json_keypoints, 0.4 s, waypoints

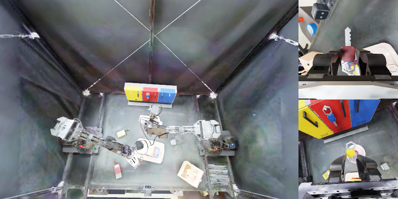R 142 -10 201, 61 -4 -79, -26 -96 -15, 27. L -154 75 106, -32 -48 -82, 61 55 -56, 27. Camera -177 9 1139, 44 0 -90, 2 -100 1
{"right": {"points": [69.3, -4.6, 296.2, 148.5, 12.8, 204.6, 136.3, -32.4, 197.7]}, "left": {"points": [-115.9, 132.4, 204.1, -139.8, 87.9, 92.8, -168.5, 61.9, 119.2]}}

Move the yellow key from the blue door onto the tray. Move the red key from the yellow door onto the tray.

{"right": {"points": [63.8, 14.0, 295.3, 128.4, 22.7, 194.0, 123.5, 3.5, 191.2]}, "left": {"points": [-162.3, 75.5, 197.1, -185.4, 69.8, 79.0, -199.7, 56.9, 84.2]}}
